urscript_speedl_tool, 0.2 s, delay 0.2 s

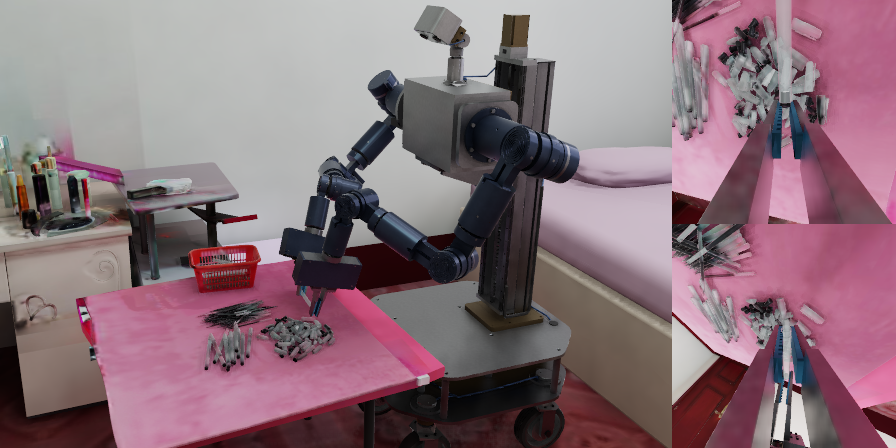R -94 828 1730, -19 84 -50, 87 38 32, 8. L -56 832 1623, -27 96 7, 92 24 32, 8. Camera 908, 0 34 94, 100 0 0

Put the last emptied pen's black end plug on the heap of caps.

speedl(in_tool([-0.001, 0.000, 0.000, 0.00, 0.00, 0.00]), a=5) # right
rq_move(255) # right
speedl(in_tool([-0.037, 0.000, -0.009, 0.00, 0.00, 0.00]), a=5) # left
rq_move(255) # left
